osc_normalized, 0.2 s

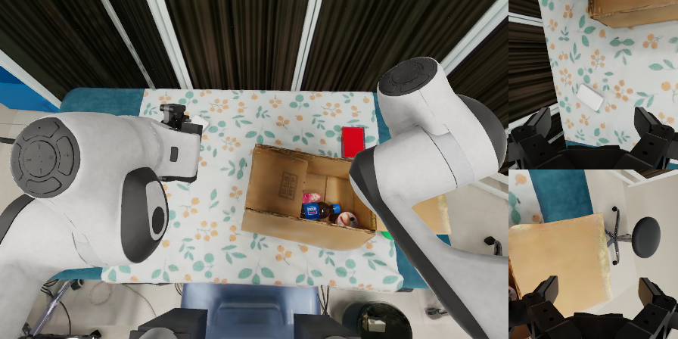R 460 -398 314, -9 -59 -80, -21 -78 59, 85. L 488 149 362, 50 -8 -86, -86 12 -50, 85. Camera 244 -14 848, 36 2 -93, 4 -100 0

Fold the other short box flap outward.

[-0.013, 0.120, -0.083, 0.198, -0.158, -0.204, -1.00, 0.000, 0.000, 0.000, 0.000, 0.000, 0.000, -1.00]
